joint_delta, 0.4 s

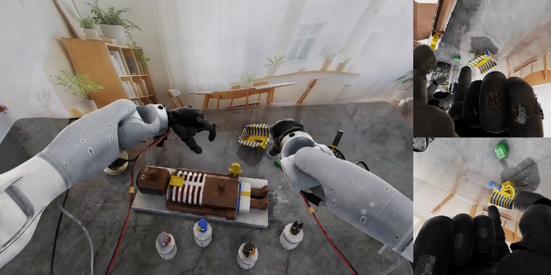R joints -54 -47 33 -89 -59 31 23, 579 -230 124, 26 19 -95, -92 33 -19, 33, tips -18 -129 217, -4 -164 201, -6 -114 116, 1 -118 100, 4 -112 83. L joints 32 -68 -22 -54 36 -32 -7, 561 -2 151, -39 -42 -82, 81 -58 -8, 43, tips -24 141 199, -14 189 192, -14 134 98, -5 130 90, 3 129 80. Camera 93 -19 711, 66 1 -75, -1 -100 -2

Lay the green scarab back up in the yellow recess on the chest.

R473429548603564557465503t501500500i500500500m500500500l500500500 L500500500500500500500499t500499500i500501500m500500500
